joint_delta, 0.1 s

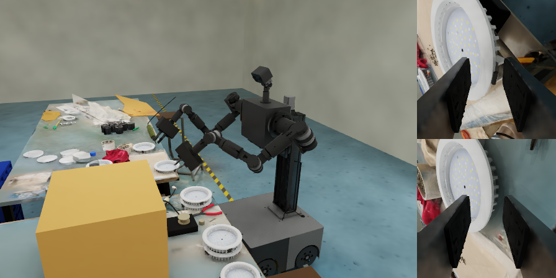R joints 146 -93 92 84 0 -96 -95, 663 -447 54, 70 6 -71, -71 -7 -70, 27. L joints -142 -97 147 -71 -36 61 84, 648 0 44, 40 -58 -71, -41 57 -71, 26. Torso joints 433. Base. Head 0 34. Camera 1128 1627 828, -36 -87 -34, -92 38 0

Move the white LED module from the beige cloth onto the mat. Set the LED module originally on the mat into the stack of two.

R502501500447501549500499 L499483500537502480511499 B500500500
